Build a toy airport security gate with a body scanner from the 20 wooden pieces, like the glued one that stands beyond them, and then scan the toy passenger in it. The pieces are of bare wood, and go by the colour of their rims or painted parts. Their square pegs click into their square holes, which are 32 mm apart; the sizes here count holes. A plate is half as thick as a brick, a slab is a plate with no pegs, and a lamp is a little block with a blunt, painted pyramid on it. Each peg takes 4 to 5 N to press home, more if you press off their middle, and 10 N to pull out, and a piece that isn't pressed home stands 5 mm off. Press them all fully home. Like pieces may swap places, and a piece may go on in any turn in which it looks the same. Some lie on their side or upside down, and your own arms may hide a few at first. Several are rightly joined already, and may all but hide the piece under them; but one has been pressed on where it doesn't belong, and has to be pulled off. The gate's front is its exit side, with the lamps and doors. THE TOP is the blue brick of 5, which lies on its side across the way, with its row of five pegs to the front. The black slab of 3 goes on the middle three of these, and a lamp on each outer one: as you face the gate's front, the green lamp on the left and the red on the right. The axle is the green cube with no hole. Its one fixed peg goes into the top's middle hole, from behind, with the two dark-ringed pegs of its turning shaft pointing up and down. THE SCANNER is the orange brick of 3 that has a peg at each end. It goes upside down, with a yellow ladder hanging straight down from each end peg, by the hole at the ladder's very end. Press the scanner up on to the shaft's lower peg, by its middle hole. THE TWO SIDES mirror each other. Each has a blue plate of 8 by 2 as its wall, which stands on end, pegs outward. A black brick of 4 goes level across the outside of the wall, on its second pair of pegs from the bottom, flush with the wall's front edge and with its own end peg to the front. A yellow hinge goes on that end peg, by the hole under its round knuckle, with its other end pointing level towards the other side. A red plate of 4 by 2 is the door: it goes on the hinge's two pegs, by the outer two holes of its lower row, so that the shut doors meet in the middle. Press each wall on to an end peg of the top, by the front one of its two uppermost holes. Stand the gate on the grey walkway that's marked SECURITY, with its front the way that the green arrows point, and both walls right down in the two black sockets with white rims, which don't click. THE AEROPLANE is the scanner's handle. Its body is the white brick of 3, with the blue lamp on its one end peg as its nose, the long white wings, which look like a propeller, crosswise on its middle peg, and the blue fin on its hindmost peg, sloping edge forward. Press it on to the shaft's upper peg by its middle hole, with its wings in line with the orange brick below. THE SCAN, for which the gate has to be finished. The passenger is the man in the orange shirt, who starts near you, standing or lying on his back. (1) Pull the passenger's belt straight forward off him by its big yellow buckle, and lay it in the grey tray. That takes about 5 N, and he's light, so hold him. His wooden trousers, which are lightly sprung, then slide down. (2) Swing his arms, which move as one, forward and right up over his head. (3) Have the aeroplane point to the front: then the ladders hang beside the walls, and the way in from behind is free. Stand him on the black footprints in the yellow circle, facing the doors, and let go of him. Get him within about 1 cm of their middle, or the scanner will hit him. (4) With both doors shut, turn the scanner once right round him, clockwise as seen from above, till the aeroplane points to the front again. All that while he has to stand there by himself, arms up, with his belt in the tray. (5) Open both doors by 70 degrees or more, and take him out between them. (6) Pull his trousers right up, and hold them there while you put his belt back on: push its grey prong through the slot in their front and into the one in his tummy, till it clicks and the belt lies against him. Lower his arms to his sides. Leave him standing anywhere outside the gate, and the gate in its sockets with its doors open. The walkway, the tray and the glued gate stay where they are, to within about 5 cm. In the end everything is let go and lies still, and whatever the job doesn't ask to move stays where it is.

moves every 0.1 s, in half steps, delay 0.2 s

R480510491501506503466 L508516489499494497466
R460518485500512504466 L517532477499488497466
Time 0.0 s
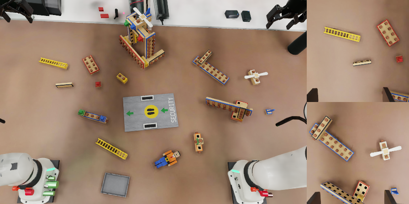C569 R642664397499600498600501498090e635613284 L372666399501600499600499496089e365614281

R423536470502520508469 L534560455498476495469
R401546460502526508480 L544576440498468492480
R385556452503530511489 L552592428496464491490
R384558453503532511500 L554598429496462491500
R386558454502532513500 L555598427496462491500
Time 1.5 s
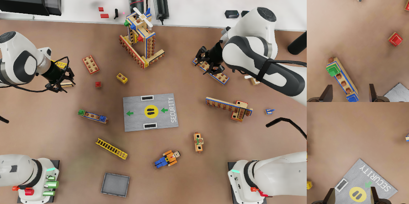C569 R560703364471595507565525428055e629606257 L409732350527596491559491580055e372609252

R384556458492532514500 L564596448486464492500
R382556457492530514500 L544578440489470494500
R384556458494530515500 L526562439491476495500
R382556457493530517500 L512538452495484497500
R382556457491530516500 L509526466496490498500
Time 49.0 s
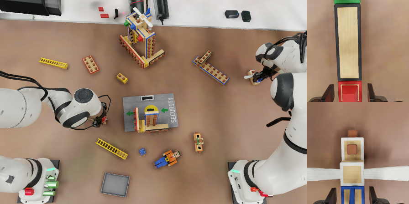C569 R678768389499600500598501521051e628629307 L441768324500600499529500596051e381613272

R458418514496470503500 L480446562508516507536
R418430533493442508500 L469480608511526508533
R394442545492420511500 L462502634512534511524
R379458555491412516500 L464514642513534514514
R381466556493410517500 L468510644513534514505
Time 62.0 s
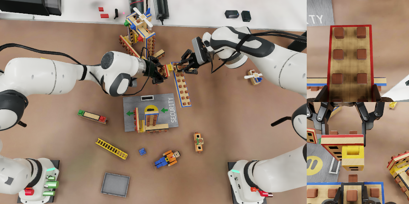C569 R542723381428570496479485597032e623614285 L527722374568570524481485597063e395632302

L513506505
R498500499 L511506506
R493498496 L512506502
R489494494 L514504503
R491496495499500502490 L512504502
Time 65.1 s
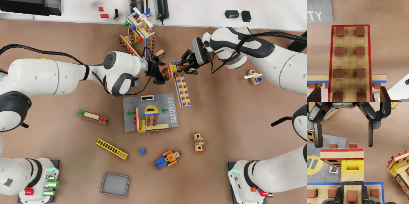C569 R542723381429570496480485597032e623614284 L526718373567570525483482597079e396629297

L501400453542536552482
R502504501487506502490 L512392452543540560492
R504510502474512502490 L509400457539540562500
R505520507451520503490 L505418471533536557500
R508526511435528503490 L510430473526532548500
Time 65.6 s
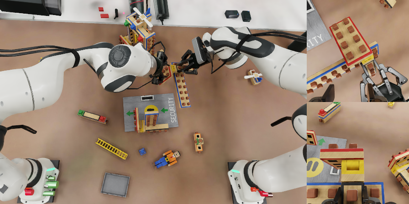C569 R543724381427569493485494599032e623616288 L525691359541585534531452582050e395619280

R509528512424530502490 L511484497513518527500
R509530512420530497490 L513524518502504508500
R507526508419528495490 L507534520
R508528511420526493490 L502510508
R509522509430520492490 L496488498
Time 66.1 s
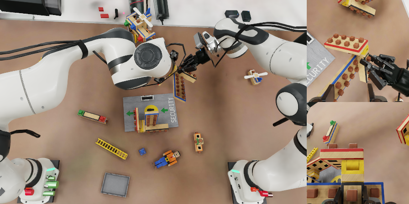C569 R545732383422556471513559580032e624628304 L528687358528588538552453571050e399621279

R506518510441514491490 L496496500
R503510506459510492490 L501506503
R504506502471506495490 L503504504
R504502500486504497490
hold
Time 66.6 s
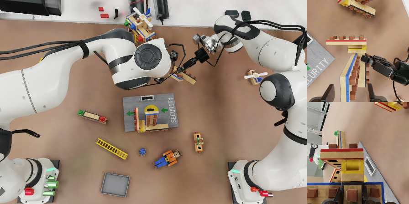C569 R546737385421544458527587541032e624641317 L528686357527588539552452571050e399621280

hold
R500498496
hold
hold
hold
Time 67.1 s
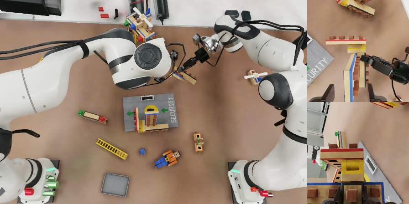C569 R546737385421544458527588539032e625643318 L528685358527588539552452571050e399621280

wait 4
L506520506
L511540513501500498500
L521556520
L521554525
L515540522
L516530517
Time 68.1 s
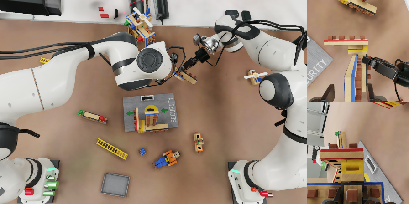C569 R546737385421544458527588539032e625643317 L530696361528588539552452571050e401624283

L510516510
L507504504
L502496501501500498460
L500498500501500498460
L500504500500500500460
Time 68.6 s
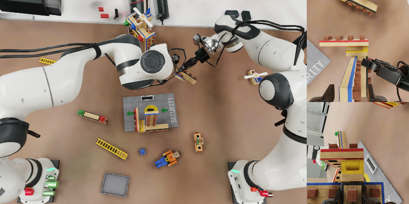C569 R546737385421544458527588539032e625643317 L532699363528587539552452570047e404626285

L502502501500500500463
L502500501500500500472
L502500501500500500473
L502500501500500500473
hold
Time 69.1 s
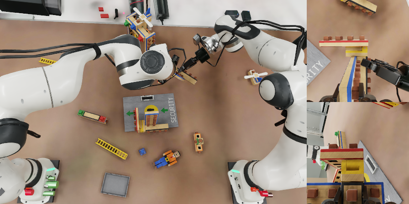C569 R547737385421544458528588539032e625642317 L532699363528587540552451570027e404626285

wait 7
R497500501500500500520
R497500501500500500520
R497500501500500500520
R502502501500500500513
R504506500 L500494500
R504504500 L498496499
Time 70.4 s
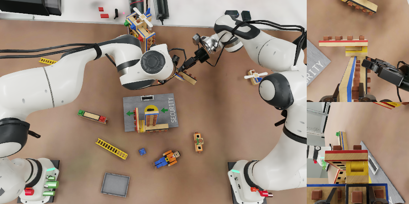C569 R546737385420543458527588539052e625643317 L532700363528588539552452570027e404626285

hold
hold
hold
hold
hold
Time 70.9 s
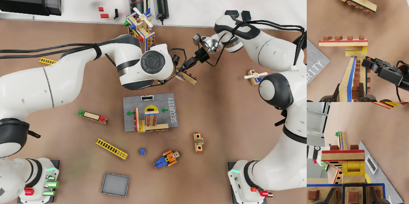C569 R546737385420543458527588539052e625643318 L532699363528587540552452570027e404626285

hold
R511494506
R521488511
R533480518
R539478521
R530484516
R520488513
R506498506 L484504500491490500490
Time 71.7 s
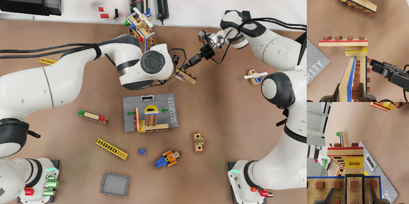C569 R554733389420543458527588539052e627643318 L532699363528587540552451570027e404626285

L468508501484480500490
L434516501468464505490
L417518498458452507490
L403522498453444511490
L405520499455438512490
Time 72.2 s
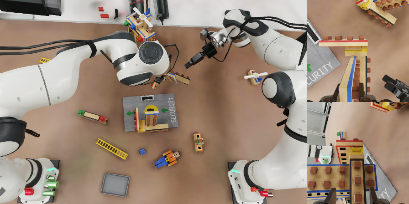C569 R555732389420543458527588539052e628643318 L519703363517595526531470590027e402626287

L419528495462448516490
L435530494469458515490
L471532491483476507490
L496532486493494501490
L508518489
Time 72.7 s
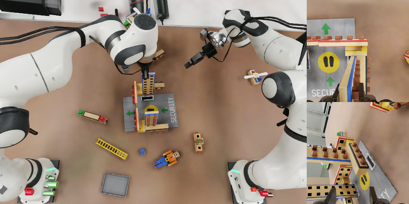C569 R555732389420543458527588539052e628643318 L498710363499600500490500600027e402628291

L500508491
L501496498
hold
L502502496
L502502496
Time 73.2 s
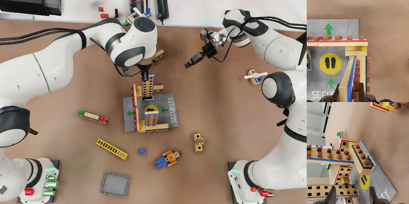C569 R555732389420543457527588539052e628643318 L499712362500600501490499599027e402628291

hold
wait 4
L499504497
L498510495502500501490
L497514496
L498514499
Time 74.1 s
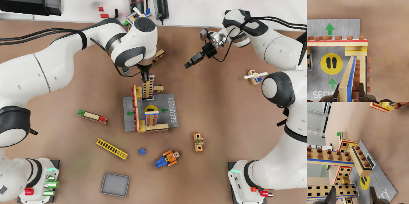C569 R555732389420543458527588539052e628643318 L499713361500600500491500600027e402628291

L497508501
L499510502
L499512502
L499510502e507498488
L499510502e508498489
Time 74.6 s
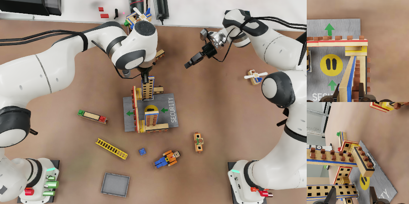C569 R555732389420543458527588539052e628643318 L499716361500600500491500600027e402628291

L500510500
L497508501
L496512503
L497512501
L498510499
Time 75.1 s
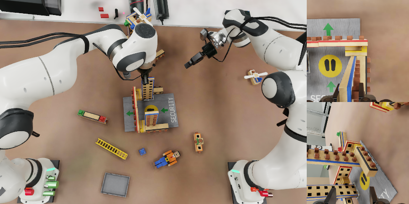C569 R555732389420543458527588539052e628643318 L499719361500600500490500600027e403628290

L497512501
L497518501
L497518501e508502493
L500500500
hold
hold
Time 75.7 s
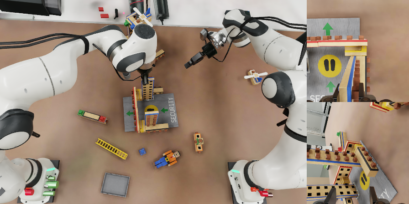C569 R555732389420543458527588539052e628643318 L499719361500600501490499600027e403628290

hold
hold
R486490492512496495500 L499500502500500500520
R472482485521492491500 L499500502500500500520
R442464464540484481500 L499480502500500500520
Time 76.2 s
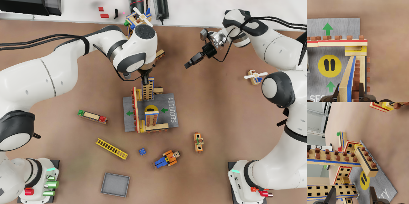C569 R555732389421545458527587541052e626640315 L499719361500600501490499600027e404628289

R428456452553476474500 L500460500500500500512
R417450444557470467500 L478442490499504497511
R417448444556468464500 L459440480498506495508
R418454449552464462500 L414478465497510489505
R420452450550460461500 L390514454495516484500
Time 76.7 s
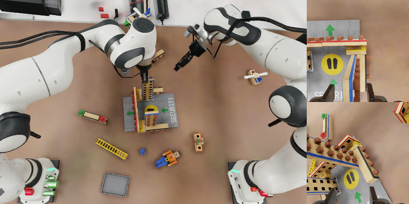C569 R535719378445578470528551581052e617624298 L496708359501600500492500600056e398624284

R420450450542458459500 L377548450496516482500
R423448454541458458500 L385548452499514481500
R434454462530462462500 L394552452498514483500
R442460469523468465500 L395560455498516483500
R466476484514478474500 L395570459500514484500
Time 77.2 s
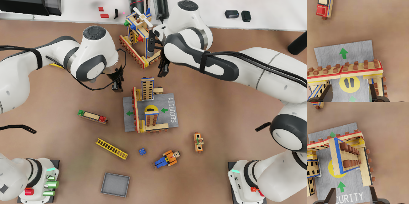C569 R513706364485599493501508600052e606619285 L467716347515599495507504600055e379611267

R473482490511486483500 L401574460502512483500
R491490495504494493500 L406578460501512485500
R500496500 L406582463501512485500
R504502500 L414590470501512485500
L418596474501512485500
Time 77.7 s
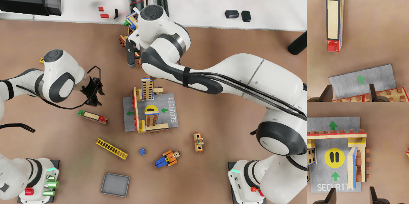C569 R507702361499600500490500599052e598623285 L443733338526596491519504598055e369609255

L432584475502510488500
L441568475500508491500
L461542479501506494500
L472530485
L487514495
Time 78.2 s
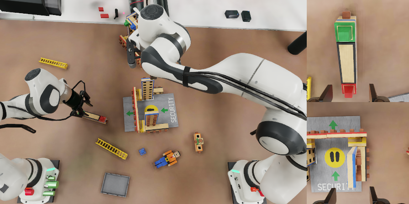C569 R507702361499600500490500599052e598623285 L423754330536593488528502596055e367609258

L496508495
hold
hold
hold
hold
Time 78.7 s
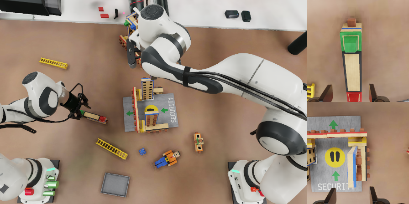C569 R507702361499600500490500599052e598623285 L422756329536593488529501596055e367609259

hold
hold
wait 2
R497514501 L505516498
R496530500 L511530497
R495548502 L515546497503500499500
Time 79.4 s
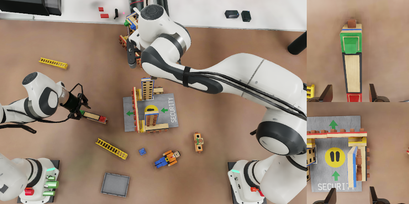C569 R507702361499600499490500599052e598623285 L422757329536593489529501596055e369609261

R495554502 L519548499
R496550503501500498500 L521546495
R497544501 L522544496
R498536504 L519534499
R498530504 L514528499
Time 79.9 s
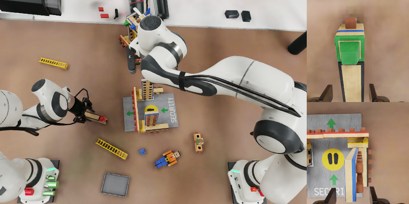C569 R507715361500600499489501599052e597624286 L426769327536593490529500596055e377611270

R501516503 L509512500
R499504502 L505502503
R499498502500500500460 L502498501500498500460
R499498502500500500460 L502498501500498500460
R500500500500500500460 L502498501500500500460
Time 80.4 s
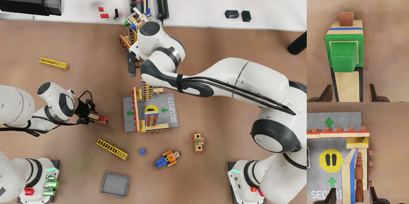C569 R506719361500600499489501599049e596625287 L428773327536593490528500596052e382613275

R499500502500500500462 L503498499498500499460
R499500502500500500472 L501498498498500499468
R500500500500500500472 L500498500500500500468
R500500500500500500472 L500498500500500500468
hold
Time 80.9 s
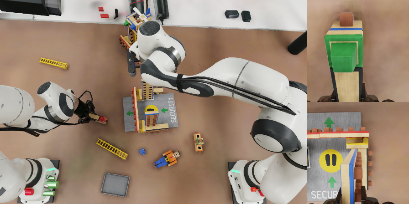C569 R507719361500600499489501599028e596625287 L428773327536593490528500596032e382613275

hold
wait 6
L504478502501502498490
L505456503
R499502511496500500490 L539430512505520478490
R498502521489500499490 L570424517508538459490
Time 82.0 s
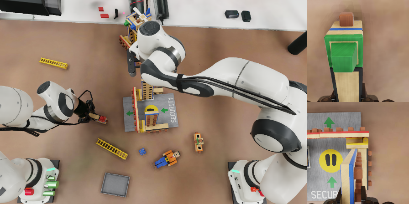C569 R507719361500600499489501599028e596626288 L429768328537592490529499596032e379612273

R497502530485500499490 L586420517513546443490
R495502531485500499490 L580422507519548440490
R495502527488498498490 L584418504526544435490
R494502524488498498490 L593414514530540432490
R497502514492498498490 L598416521535536430490
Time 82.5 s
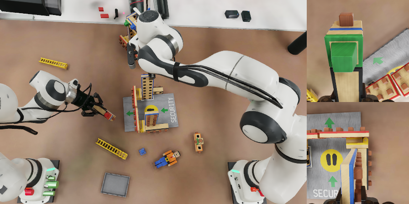C569 R506719367501599489490511599028e592633294 L449746329570568480557464574032e375611270

R499500506 L596420520537532431490
L593418521540522431490
L594416519542518432490
L592420520544510431490
L592422520543506432490
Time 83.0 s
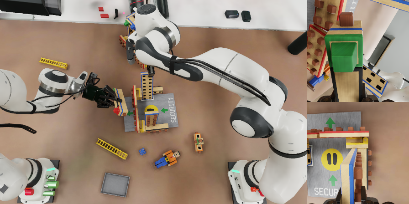C569 R506719369502599485489515598028e589639298 L474722333594522473532412536032e380615281

L590456519529500454490
L589488516515500476490
L573506512507498492490
L552510510
L520508509
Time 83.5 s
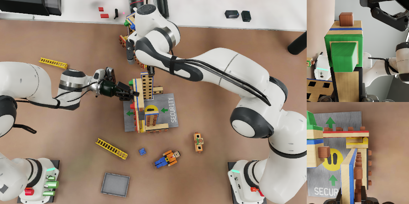C569 R506719369502599485489515598028e589639298 L497711336596494471498401514032e389622291

L508502507
L503502504
L503504504
L503502504
L503502504
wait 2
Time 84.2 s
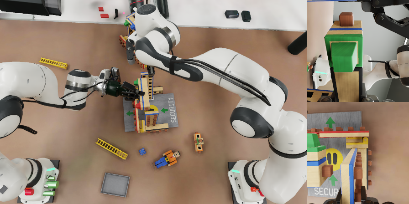C569 R506719369502599485489515598028e589639298 L499712337596494472498401514032e392624293

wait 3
L503504504
L505506507
L505506512
L501502514
L497500514
L495500513
R499500497 L496502512
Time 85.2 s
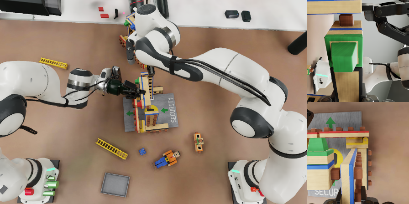C569 R506719369502599485489515598028e589639298 L500713340596495473498401514032e393626294

R500500496 L497500514
R501500494 L497500510
R499500493 L495500513
R499500490498498499490 L496500516499498502490
R499500488 L495500518
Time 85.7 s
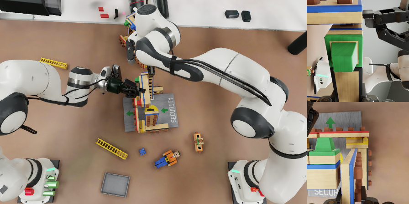C569 R506719369502599486489514598028e590639298 L500714341596494472498401514032e393626295

R499500488 L496500516
R501500485496498500490 L495502518
R500498484 L495502522499496502490
R499498481494498499490 L494502524
R500498479494498499490 L494502528499494502490
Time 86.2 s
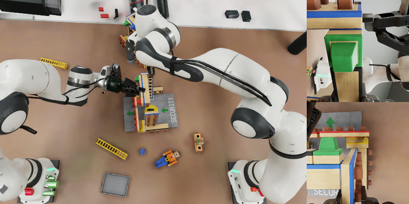C569 R506719369502599486489514598028e590638298 L500714342596495472499401514032e393627296

R499498477494496499490 L493504530499494502490
R500500500500500500490 L500500500500500500490
hold
hold
hold
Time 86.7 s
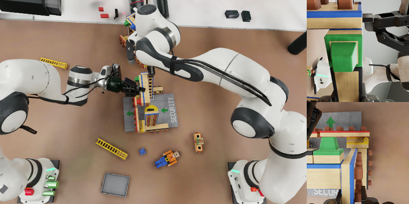C569 R506719369502599486488515598028e590639298 L500714342596495472499401514032e393627296

R500500500500500500520
R500500500500500500520
R500500500500500500520
R502502501500500500513
R501504503
hold
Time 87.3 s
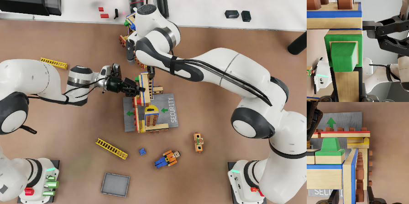C569 R506719369502599485488515598048e590638298 L500714342596495472499401514032e393627296

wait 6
R501476503
R499452506
R501426482502520496540
R500420457503540495540
R502434412507564492537
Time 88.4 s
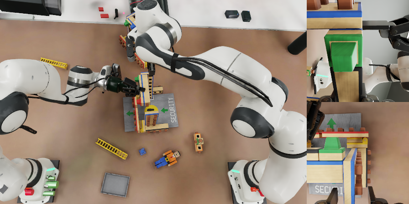C569 R506711370501599486494514599051e591636295 L500714342596495472499401514032e393627296

R507450386507584490527
R508474375509590491518
R506482380510590494508
R506494387509590496500
R506500387509588496500
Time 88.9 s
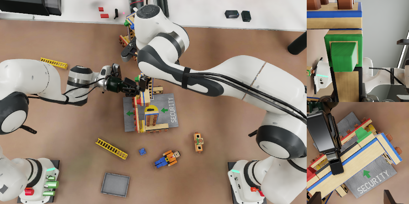C569 R506697343501600493564505577088e600620279 L500714342596495472499401514032e393627296

R508510393508582498500
R508516402507576499500
R508518431506556501500
R505516453504536500500
R503508481503518499500
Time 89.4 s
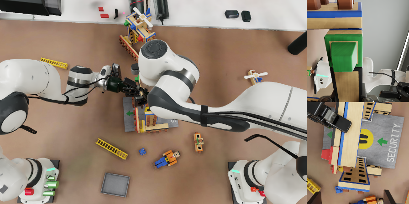C569 R508699319500600498598500521088e610611265 L500714342596495472499401514032e393627296

R503504495
hold
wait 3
R501516498
R502534496499498502500
R501550498
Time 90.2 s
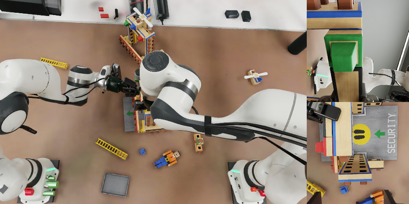C569 R508701315501600500600499510088e612609263 L500714342596495472499401514032e393627296

R501554498
R500550500
R498548499
R498538499
R498532499
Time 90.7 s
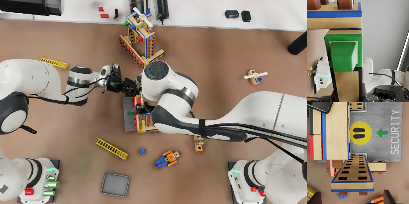C569 R509714314500600500599500510088e611610263 L500714342596495472499401514032e393627296

R500514500
R499504502
R499498502500498500460
R500500500500498500460
R500500500500500500460
